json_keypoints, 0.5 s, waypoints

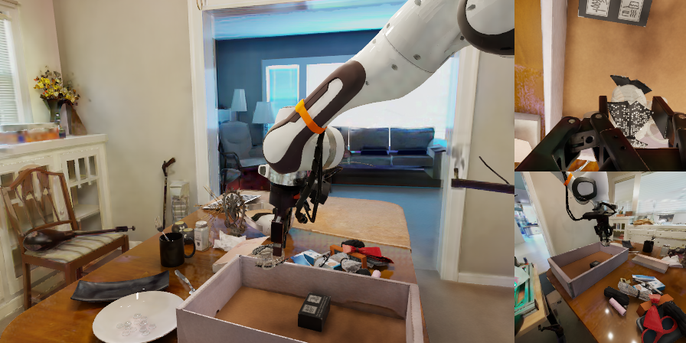R 536 -193 187, 8 2 -100, -23 97 0, 46. Camera 197 548 539, 47 -86 -19, -88 -48 -1
{"arm": {"points": [526.2, -195.3, 306.5, 543.4, -225.5, 187.0, 528.3, -161.0, 186.8]}}

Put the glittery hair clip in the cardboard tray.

{"arm": {"points": [549.4, -91.7, 297.8, 571.0, -100.5, 179.4, 565.9, -74.8, 179.5]}}
